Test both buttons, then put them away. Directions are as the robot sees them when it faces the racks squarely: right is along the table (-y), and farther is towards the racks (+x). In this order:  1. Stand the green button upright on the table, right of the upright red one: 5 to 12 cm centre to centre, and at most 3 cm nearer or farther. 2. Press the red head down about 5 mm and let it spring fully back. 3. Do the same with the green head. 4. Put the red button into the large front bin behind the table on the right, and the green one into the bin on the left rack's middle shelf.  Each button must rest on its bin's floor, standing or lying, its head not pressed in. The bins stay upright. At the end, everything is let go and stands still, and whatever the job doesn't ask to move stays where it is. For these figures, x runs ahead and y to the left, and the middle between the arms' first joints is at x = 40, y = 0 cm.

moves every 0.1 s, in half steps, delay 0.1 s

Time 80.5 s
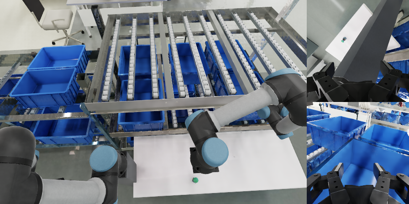C562 R683782424465547581590492543056 L397752252573566519441547565085

L656684410481420474500
L633648431487436478500
L665662447487430474500
L689666472487426472500
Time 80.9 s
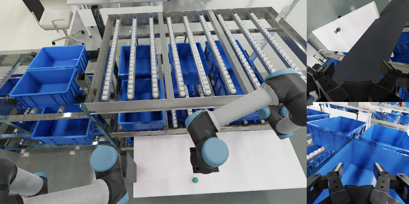C562 R683782424465547581590492543056 L409770242571562535430556543085

L655630486490442479500
L676636511491436475500
L683632536493436475500
L692632561493432473500
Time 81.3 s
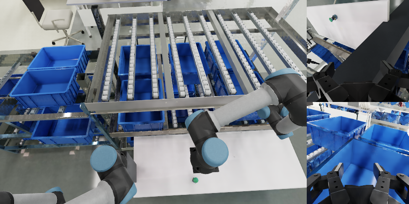C562 R683782424465547581590492543056 L431790238564556553427566518085

L688624581495434473500
L666606593497440475500
L634584591499450478500
L598560574500464484500
